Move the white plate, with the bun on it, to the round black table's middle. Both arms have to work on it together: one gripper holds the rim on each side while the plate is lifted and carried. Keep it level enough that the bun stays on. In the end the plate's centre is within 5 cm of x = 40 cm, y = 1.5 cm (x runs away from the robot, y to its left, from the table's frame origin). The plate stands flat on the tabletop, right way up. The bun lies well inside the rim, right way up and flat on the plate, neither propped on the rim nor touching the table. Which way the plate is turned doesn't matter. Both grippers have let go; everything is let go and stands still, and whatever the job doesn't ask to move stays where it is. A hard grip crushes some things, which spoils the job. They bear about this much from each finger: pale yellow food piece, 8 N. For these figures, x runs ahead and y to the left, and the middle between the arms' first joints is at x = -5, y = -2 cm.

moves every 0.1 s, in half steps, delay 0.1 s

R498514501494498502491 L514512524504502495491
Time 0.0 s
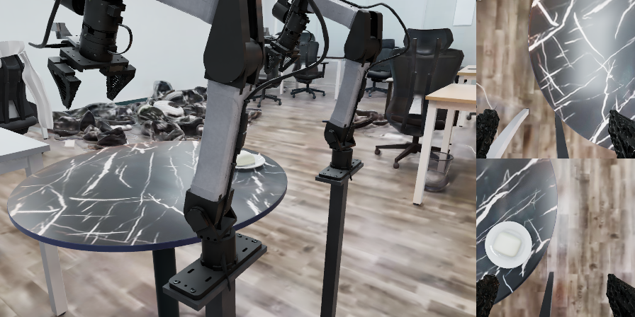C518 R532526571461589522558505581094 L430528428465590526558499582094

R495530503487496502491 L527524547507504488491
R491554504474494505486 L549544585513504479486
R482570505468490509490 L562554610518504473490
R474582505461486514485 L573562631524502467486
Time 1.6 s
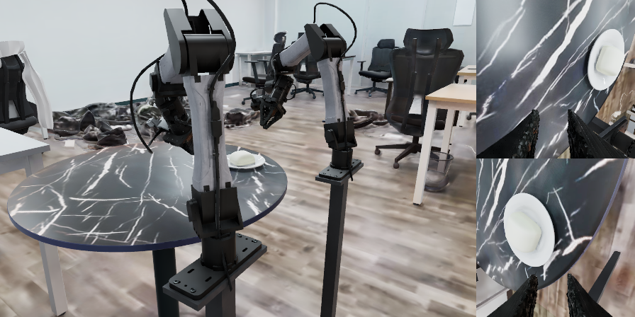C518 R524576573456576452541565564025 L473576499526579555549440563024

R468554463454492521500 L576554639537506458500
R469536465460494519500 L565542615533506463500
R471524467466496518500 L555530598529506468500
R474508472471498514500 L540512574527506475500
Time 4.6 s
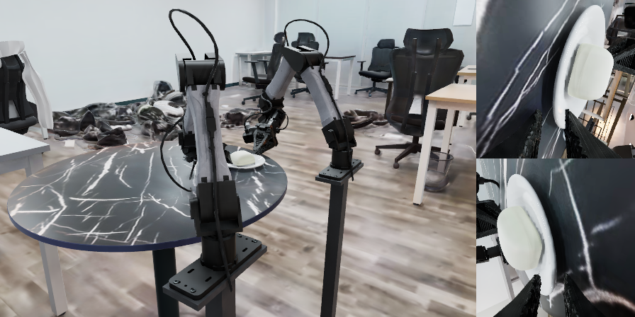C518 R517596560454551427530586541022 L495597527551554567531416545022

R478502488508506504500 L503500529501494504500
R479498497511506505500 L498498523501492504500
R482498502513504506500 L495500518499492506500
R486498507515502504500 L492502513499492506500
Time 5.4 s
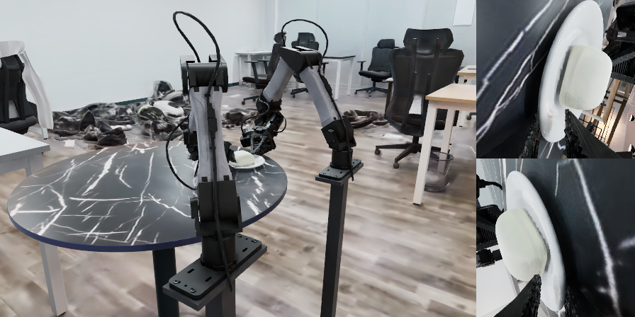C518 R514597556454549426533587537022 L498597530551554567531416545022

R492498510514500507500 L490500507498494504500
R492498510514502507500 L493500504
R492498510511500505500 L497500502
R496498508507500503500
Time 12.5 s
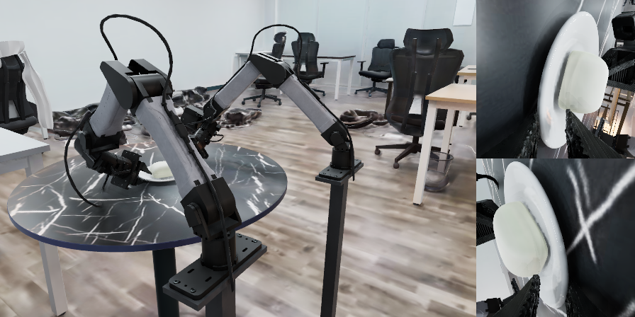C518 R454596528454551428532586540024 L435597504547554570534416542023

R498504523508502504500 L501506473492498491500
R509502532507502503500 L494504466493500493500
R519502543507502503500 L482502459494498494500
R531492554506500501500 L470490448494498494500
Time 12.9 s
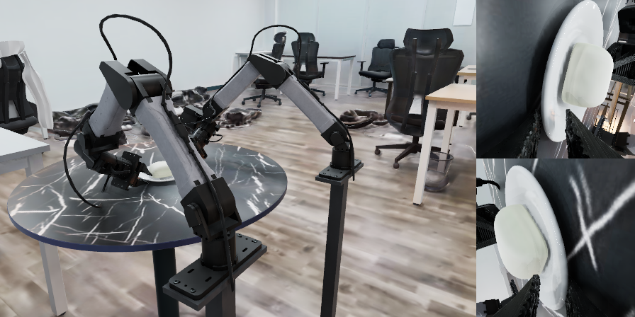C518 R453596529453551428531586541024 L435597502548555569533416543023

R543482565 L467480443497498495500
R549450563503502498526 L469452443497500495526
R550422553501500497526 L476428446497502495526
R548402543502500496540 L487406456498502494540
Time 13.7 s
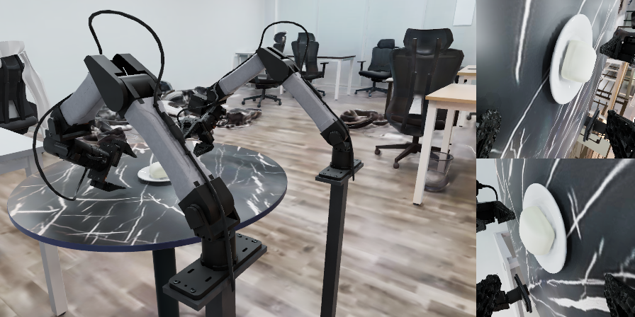C518 R458584542452551429530586542092 L425587491548556567532417546092

R529454504 L510440486
R526462507 L508450490
R523462509 L504450492
R521462510 L503450493
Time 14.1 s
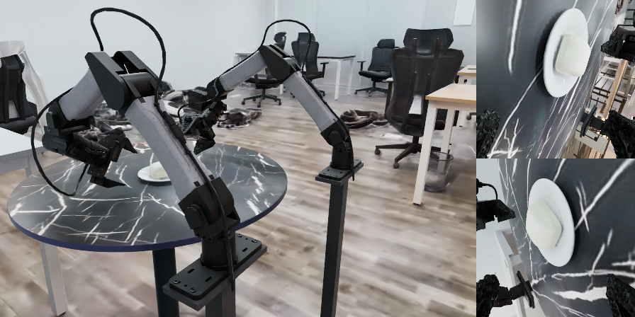C518 R459582541453552428531586542093 L426584490550556566531417547093

R518462509 L503450493
R516464509 L501454494
R512476507 L501470497
R508492502 L500488500
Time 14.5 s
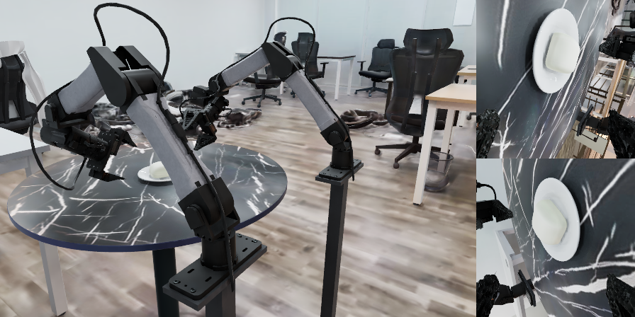C518 R461577542452552429530586543093 L426579489549555568531416545093

R504506499
R503510501 L500506500
R500510500 L500508500
R500508500 L498508501
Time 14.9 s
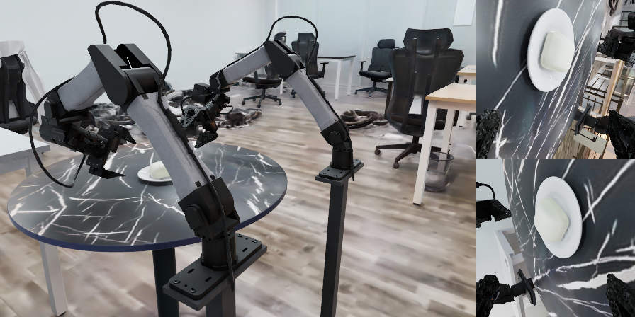C518 R462576543452553430530585543093 L427577489549554568531416545093

R500508500 L498506501
R500508500 L498506501
R500508500 L498506501
R500508500 L500506500
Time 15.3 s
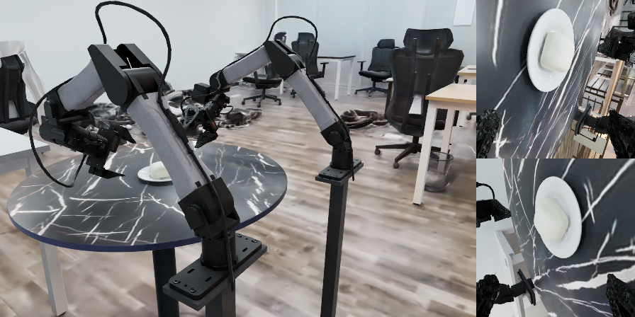C518 R462576543452553430530585543093 L426577489549554568531416545093

R500506500 L500508500
R500506500 L500506500
R500506500 L500506500
R500506500 L500506500
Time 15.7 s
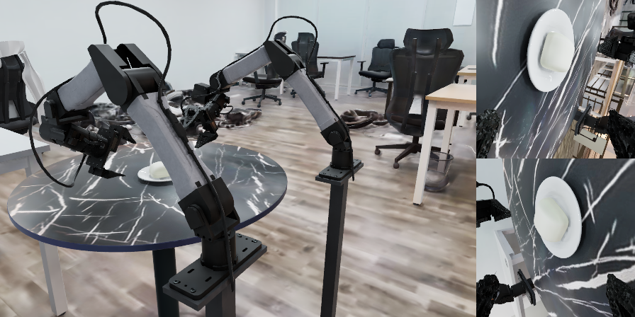C518 R462576543452553430530585543093 L426577489549554568531416545093

R500506500 L500506500
R500506500 L500506500
R500506500 L500506500
R500506500 L500506500
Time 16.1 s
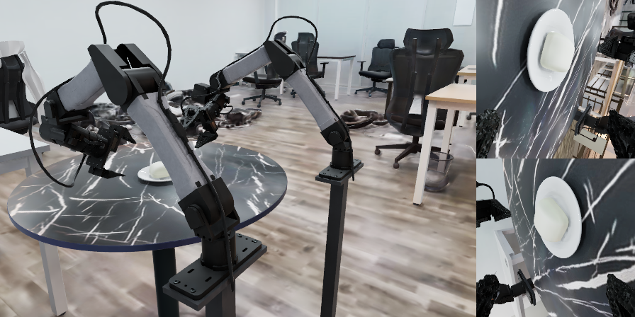C518 R462576543452553430530585543093 L426577489549554568531416545093

R500506500 L500506500
R500506500 L500506500
R500504500 L500506500
R500504500 L500506500
done
